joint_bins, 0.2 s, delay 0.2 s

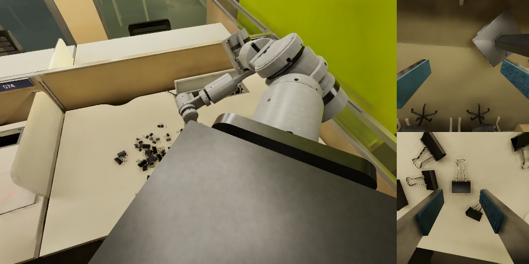R joints -55 37 16 -97 53 67 74, 266 -441 49, 0 0 -100, -45 -89 0, 48. L joints -142 -67 123 -107 -64 131 -15, 414 411 400, -4 -5 -100, -66 -74 6, 94. Torso joints 425. Base. Head -63 52. Camera 28 -58 861, 29 -53 -80, -89 -46 -2

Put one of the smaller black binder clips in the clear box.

124 132 128 136 126 123 125 126 128 128 128 128 128 128 128 255 128 128 128 128 128 128
